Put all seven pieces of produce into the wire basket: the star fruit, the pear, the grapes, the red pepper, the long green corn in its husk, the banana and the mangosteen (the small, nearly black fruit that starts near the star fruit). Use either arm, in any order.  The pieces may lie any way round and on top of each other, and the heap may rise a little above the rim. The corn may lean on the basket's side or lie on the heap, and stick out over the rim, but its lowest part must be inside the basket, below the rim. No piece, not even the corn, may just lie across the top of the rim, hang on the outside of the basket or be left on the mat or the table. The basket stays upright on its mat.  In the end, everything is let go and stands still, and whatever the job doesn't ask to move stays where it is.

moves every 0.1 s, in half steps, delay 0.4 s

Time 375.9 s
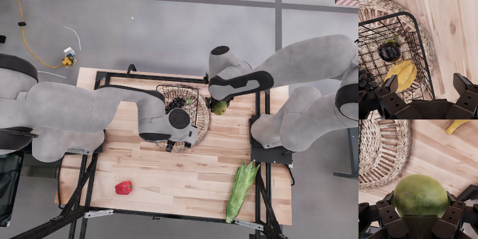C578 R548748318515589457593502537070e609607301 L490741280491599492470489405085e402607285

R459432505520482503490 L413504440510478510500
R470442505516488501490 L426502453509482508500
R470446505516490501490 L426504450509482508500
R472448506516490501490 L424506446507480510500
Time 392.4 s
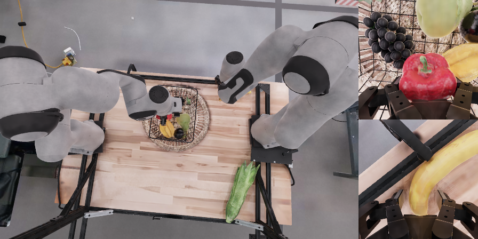C578 R562777352508599492574489434052e587614318 L479760314499600500503501400057e410610292

R504504496499500499467 L504502504
R504504496499500499468
R506504497499500499468 L500496503
R506504497 L499496501
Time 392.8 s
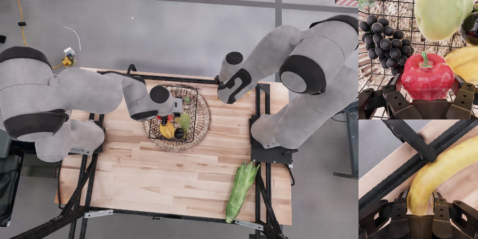C578 R561778353507600494574491434032e585615319 L481763314500600500502500400072e412611292

R506504497 L497496500
R506504497 L496496499
R506504497 L496496499
R503476483 L496464499
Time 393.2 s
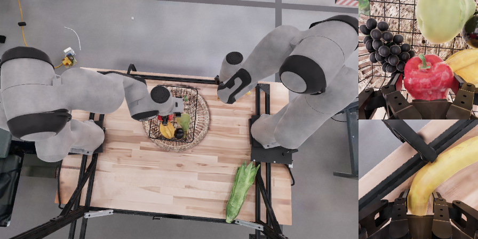C578 R561778353507600494574491433032e585615319 L481763314500600500502500400072e413611292

R501448470 L496430499
R484406465499500501490 L482396507500500500513
R463362464497502506490 L465372516499500501513
R444348465499504510490 L449388523499498501511
R439350465499504513490 L438416526
R443366467500504511490 L431446522
R444384465499504510490 L427468521
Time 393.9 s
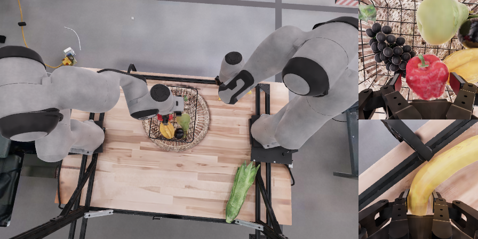C578 R561775352509599493575488435031e588613316 L482756315501600500501500400079e407609292

R442394465499504507490 L425478522
R446412469497504506490 L434482519
R440414470497506506490 L430482523
R435416470497506506490 L425482528
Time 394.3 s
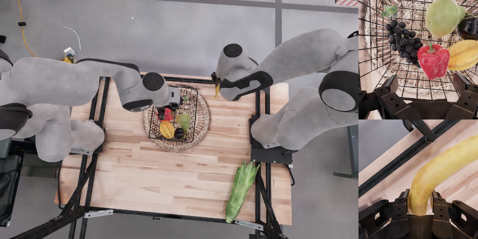C578 R552758349505600492576491435031e604608305 L478744320502600500503499400085e392606291

R428412468496506507490 L418482532
R445426471497506506490 L432486523
R442426471497506506490 L427486523
R440426472497506506490 L421486526
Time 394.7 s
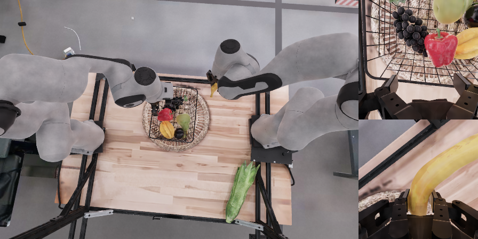C578 R544748346502600491576493436031e611607300 L470742324502600500504500400085e386605291

R440428472497506506490 L421488526
R432426472496506507490 L414488533
R425426471494506506490 L408488536
R419426471494506506490 L403490539
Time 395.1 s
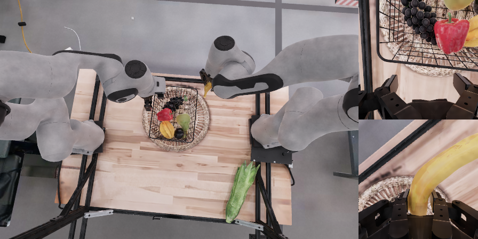C578 R535741344499599490576495436031e613607298 L462741329501600500504500400085e379605290

R437438475496506504490 L421490526
R433446477496506504490 L420490525
R429452475494506503490 L418492526
R418450475494508503490 L410492532
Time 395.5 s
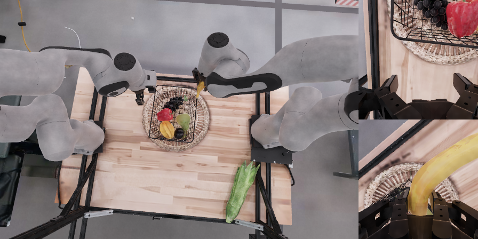C578 R524734342495599489577497436031e612607298 L452740336501600500504500400085e372606288

R432456478496506501490 L424494523
R426460478496506501490 L424490523
R422466477496506501490 L422490525
R411466474494506503490 L416488532
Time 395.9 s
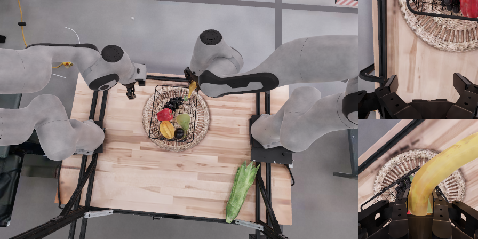C578 R514728339491599488577499436031e610607299 L442739343501600500504500400085e366607286

R429468478496506501490 L430490523
R428478477496506501490 L451492508
R430484477497506500490 L472494495
R430486477496506501490 L486498486
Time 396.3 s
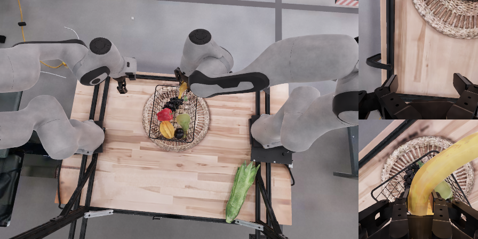C578 R503725337488598486576500435031e604607300 L432739350501600500504500400085e362608283

R433486480496508501490 L487500485
R442484485499508501490 L487500485
R452486489499508501490 L489500486e469510498
R460484489500506503490 L489500486e469510498
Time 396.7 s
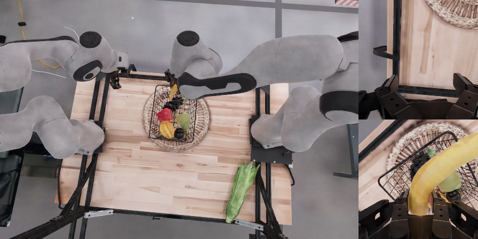C578 R493726334487598485576500436031e597608301 L425737354501600500504500400085e359608281

R467482490500506503490 L490498485
R470482490500506503490 L496498484
R472480492500508503490 L501498487
R472480492501508504490 L503498491
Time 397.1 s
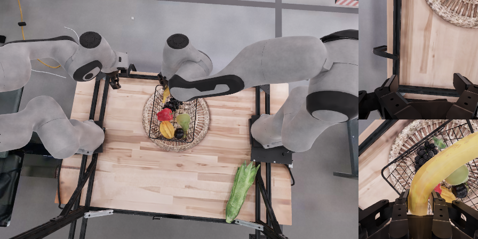C578 R486728332487598484576499435031e590610302 L424738354501600500503500400085e359609281

R472480492501508504490 L503500497
R476476493501506504490
R482474493501506504490
R484472496501506504490
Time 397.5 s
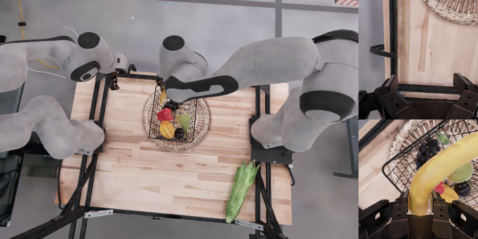C578 R483729331487598483576499435030e587611303 L423737352501600499501499400085e355610281

R489470497501506504490
R490468496501506504490
R490468496501506504490
R493470496500506503490
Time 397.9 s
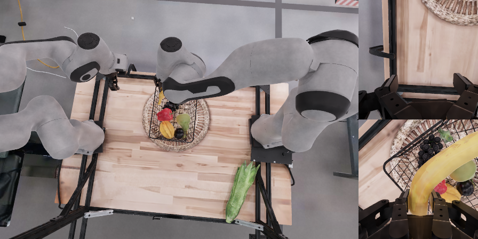C578 R481731331487598483576499435030e585612303 L424737351501600499502499400085e354610280

R499476496
R506484497
R510490498
R511498500
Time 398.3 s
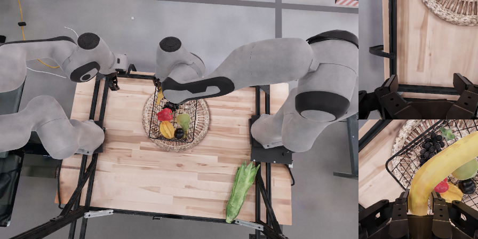C578 R479729331486598484575500434030e585612303 L424737351501600499502499400085e354610280

R513502498
R513506498 L501500504
R511504497 L501498504
R507502499 L501498504
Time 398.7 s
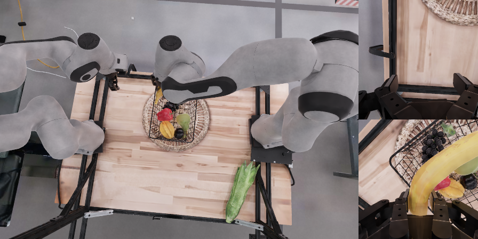C578 R478726331484597484574501433030e586611303 L424737351501600499502499400085e355610281

R504500499 L501498504
hold
hold
hold
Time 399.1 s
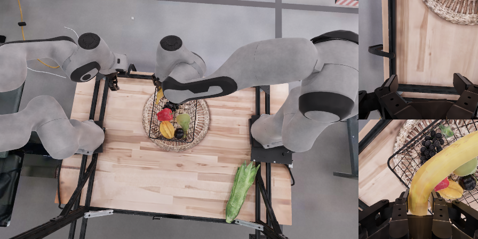C578 R479727330485597484574500433030e587611303 L423738351501600499502499400085e355610281

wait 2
R503530506504512493490
R507560507507526484490
R504562507507526484490
R497574506507530482490
R490578510508536480490
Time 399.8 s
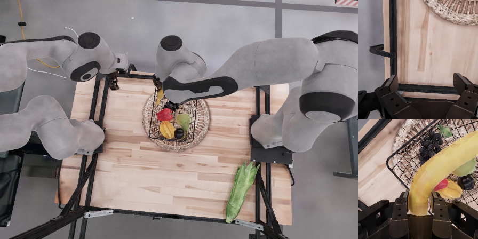C578 R480727330485598484574500433030e587611303 L423737352501600499502499400085e355610281

R486584511508540480490
R479586513507542479490
R473596513505534483490
R472604514505526486490
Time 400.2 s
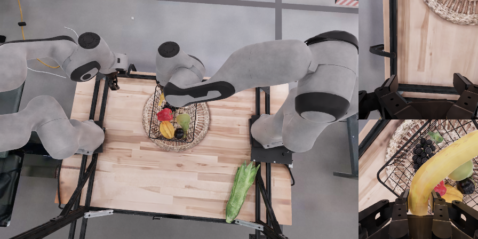C578 R483734330493599487565495424030e584612303 L423737352501600499502499400085e355610281

R472604514504520490490
R469588514504512496490
R470572513504508499490
R472552512504504501514
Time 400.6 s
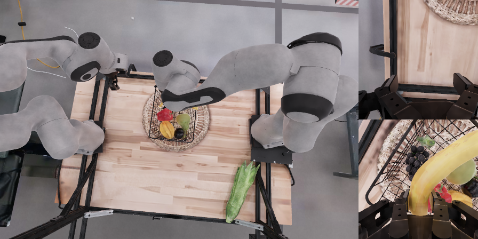C578 R485744330502599489549490414030e576616304 L424737352500600499502499400085e355610281

R473534510503504503514
R475524509501502504514
R475518509503502506508
R475516509503502506500
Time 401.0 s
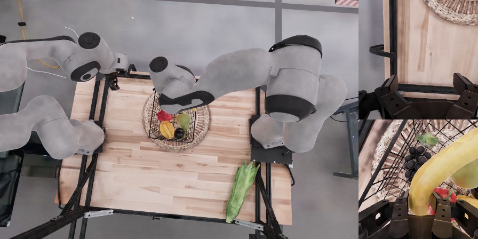C578 R485755331506599490544488411029e569620305 L424737352500600499502499400085e355610281

R476516507
R480516506
R484514502
R489508500
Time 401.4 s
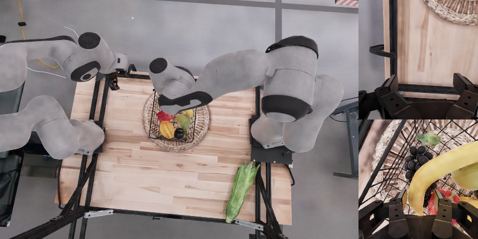C578 R484756331506599491544489411043e567621305 L424737352500600499502499400085e355610281

R493504499
hold
R500464497
R503430497
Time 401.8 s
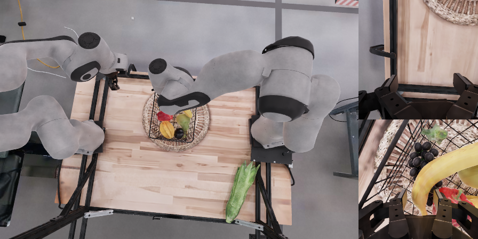C578 R482758332504600492544491410043e566622305 L424737352501600499502499400085e355610281

R521418476499498499540
R545416451499496496540
R567422434500492494539
R570444443501492493530
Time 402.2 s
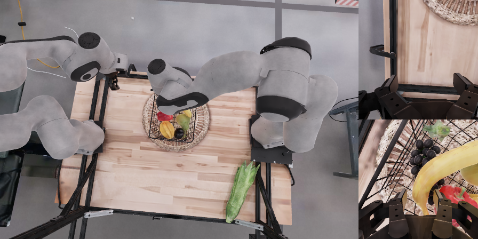C578 R480758332504600492543491410043e566622305 L424737352501600499502499400085e355610281

R583458438504490493521
R590468434504490493512
R597474427504490493500
R584476440503490494500
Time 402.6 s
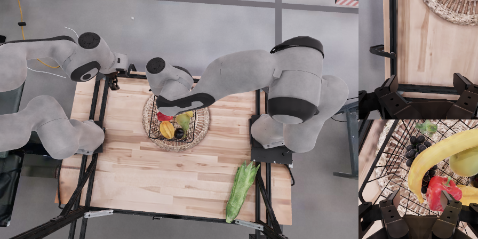C578 R480749327502600491544491411069e571619303 L424737352501600499502499400085e355610281

R583476438504490496500
R584476437504488496500
R590478431506488497500
R577480444506490497500
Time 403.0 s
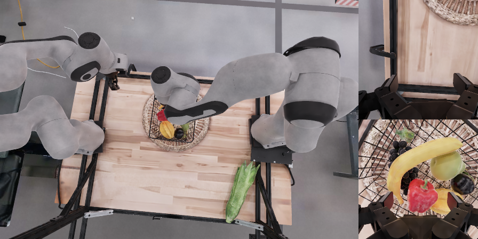C578 R488746317505600493547491412085e578614300 L424737352501600499502499400085e355610281

R579480443507488499500
R580482441507486499500
R586482433507486499500
R574484447506488500500
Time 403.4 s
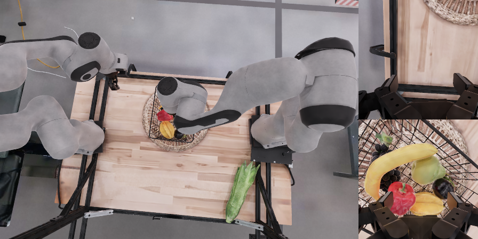C578 R495744308507600493551491415085e585611298 L424737352501600499502499400085e355610281

R576486445507488499500
R579486445508486500500
R583488438508484500500
R573488451508486500500
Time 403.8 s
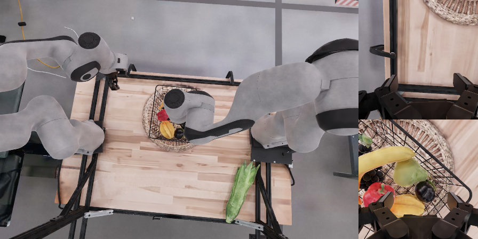C578 R503743298509599495556491417085e591609296 L424737352501600499502499400085e355610281

R574490450508486500500
R577490450508486500500
R581492443508484500500
R572492455508488500500
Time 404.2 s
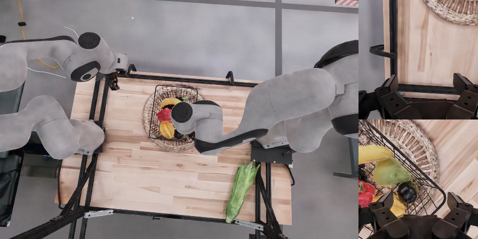C578 R510742288510599497560492421085e597608294 L424737352501600499502499400085e355610281

R573492454508486500500
R576492454508486500500
R581494445508484500500
R572494458508488500500
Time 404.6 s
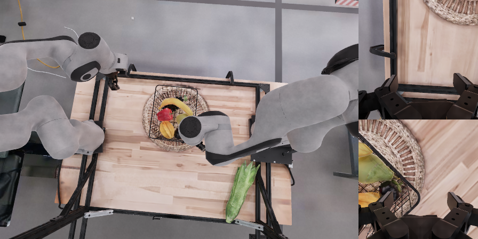C578 R517742278511599500565493424085e603607292 L424737352501600499502499400085e355610281

R573494457507488499500
R576496454507488499500
R580498447507486499500
R572498461507488499500
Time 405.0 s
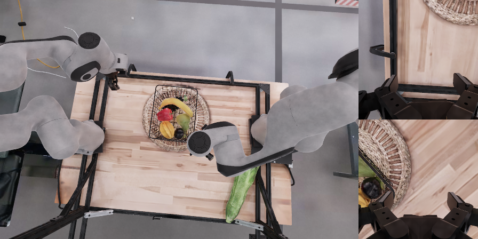C578 R524742268511599503570495429085e608607291 L424737352501600499502499400085e355610281

R574498458507488499500
R574498458508488497500
R580500450508488497500
R569500464508490497500
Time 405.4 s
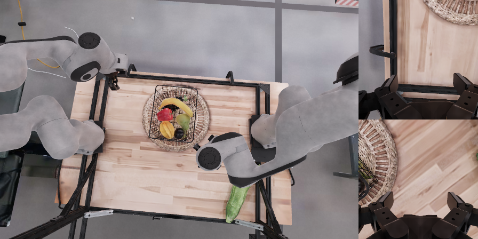C578 R531743259510599506574496433085e611607290 L424737352501600499502499400085e355610281

R570502462508490497500
R570502462508490497500
R576506454508488497500
R565504468508490497500
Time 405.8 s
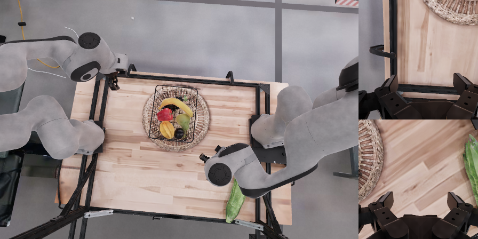C578 R539743249510599508578497438085e613607289 L424737352501600499502499400085e355610281

R566508464508490497500
R566512461510490496500
R570516451510490496500
R556514463510492496500
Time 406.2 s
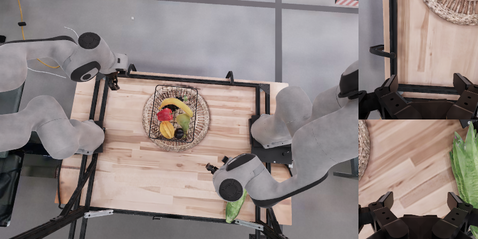C578 R547744240509599510582498443085e615607287 L424737352501600499502499400085e355610281

R556516457507492496500
R555518453507492496500
R559522446508490497500
R549520456508492497500
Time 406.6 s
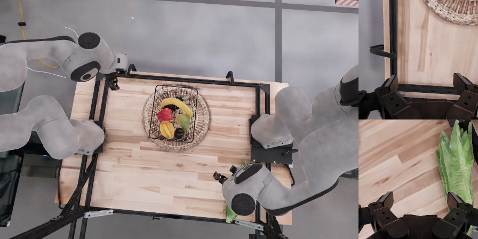C578 R555745231508599513585500447085e615607286 L424737352501600499502499400085e355610281

R545522460507492499500
R534522469507492499500
R527522473506492500500
R524520476506494500500
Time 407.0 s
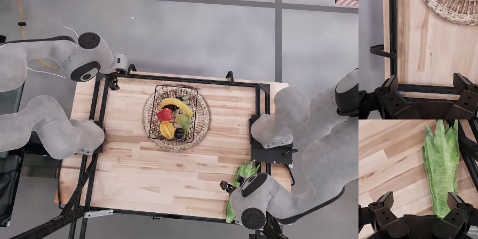C578 R563747223509598515587499450085e613607283 L424737352501600499502499400085e355610281

R520518480506494500500
R517516486506494503500
R513514490506496503500
R511512494506496503500
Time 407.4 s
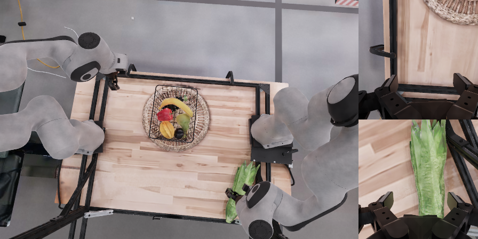C578 R569750216510598516588499453085e609608280 L424737352501600499502499400085e355610281

R508510497504496501500
R507510499503496503500
R507510499503496503500
R506510503504496504500
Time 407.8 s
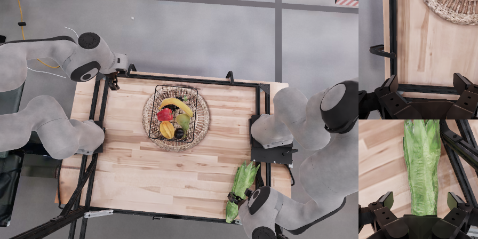C578 R571751212510598517589499454085e606609277 L424737352501600499502499400085e355610281

R503508506504496504500
R501506507504496504500
R499504510503496503500
R499504510
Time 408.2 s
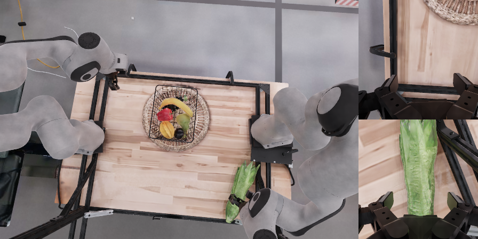C578 R573752210510598517589499454085e604609276 L424737352501600499502499400085e355610281

R499504513
R500504511
R500502511
R502502510
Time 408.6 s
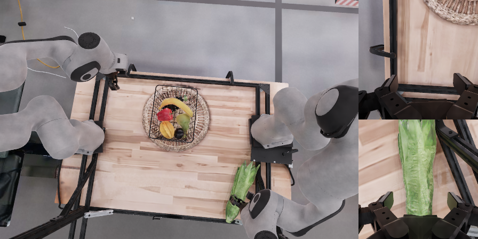C578 R573753209510598518589499455085e604609276 L424737352501600499502499400085e355610281

R500502508
R499500507
R497500506
R497498503
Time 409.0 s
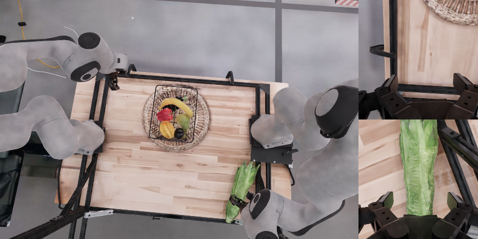C578 R573753210509598518590500456085e604609276 L424737352501600499502499400085e355610281

R496498501
R496496501
R496496501
R497496500
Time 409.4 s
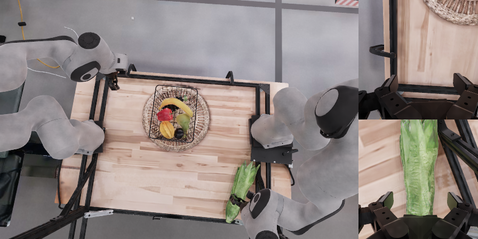C578 R573753211509598519590500456085e604609276 L424737352501600499502499400085e355610281

R499496501
hold
hold
hold
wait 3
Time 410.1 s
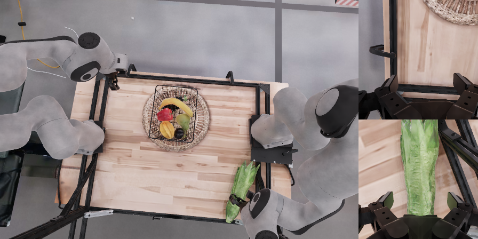C578 R573753211509598519590500456085e604609276 L424737352501600499502499400085e355610281

hold
hold
hold
R503530503
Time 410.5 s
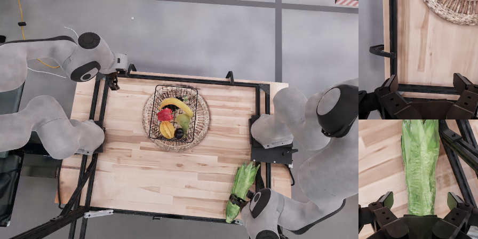C578 R573753211508598519590501456085e604609276 L424737352501600499502499400085e355610281

R506560508
R509584514
R513604515
R514614514
R513608510503504494500
R511590506503504494500
R511572500501504496500
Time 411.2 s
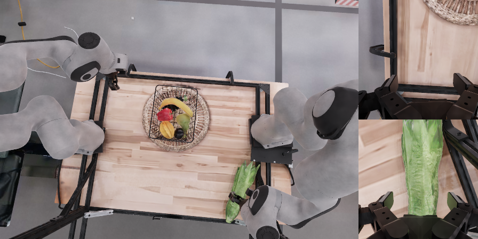C578 R573758213506598518590503457085e601610274 L424737352501600499502499400085e355610281

R508546491
R504528487
R500516486
R497512486
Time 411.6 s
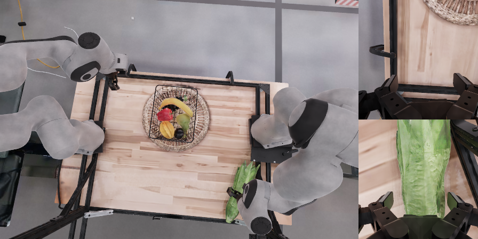C578 R574771217507598519590501457085e589614269 L424737352501600499502499400085e355610281

R497512489503500500460
R498512490503500500460
R501512493501500499460
R501510499501500499460
